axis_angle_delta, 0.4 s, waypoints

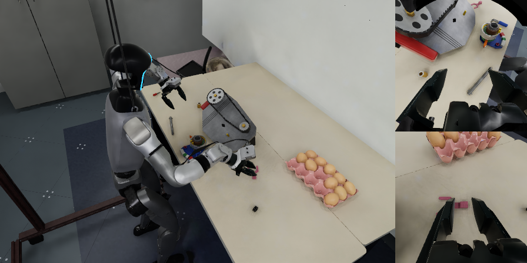R 390 -259 39, 75 -34 -56, -41 -91 -1, 30. L 239 179 108, 37 -64 -67, -86 -51 1, 81. Camera -68 -805 863, 28 68 -67, 93 -38 0

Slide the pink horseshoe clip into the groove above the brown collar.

right position: -0.1 -0.2 -2.7; rotation: 0.24 0.93 -0.28 0.2; gripper: 2.9
left position: 0.0 0.0 0.0; rotation: 0.41 -0.87 0.27 0.1; gripper: 8.1
